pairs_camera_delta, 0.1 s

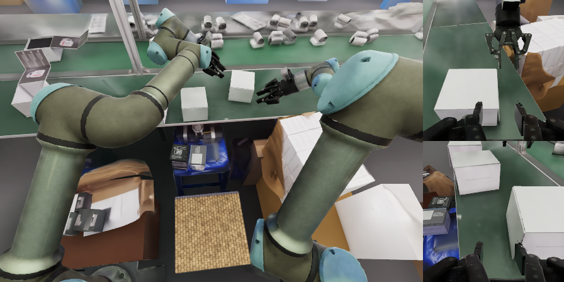R 227 -208 902, -78 22 59, 15 -84 51, 44. L 47 -312 859, 73 45 51, -16 84 -52, 45. Camera 737, 4 -52 -86

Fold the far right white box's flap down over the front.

R: position x=+1 y=-1 z=-3 rotation rx=+0.2 ry=+0.4 rz=-0.2 grip=+1 | L: position x=+0 y=+0 z=-1 rotation rx=+0.1 ry=+0.0 rz=+0.0 grip=+1
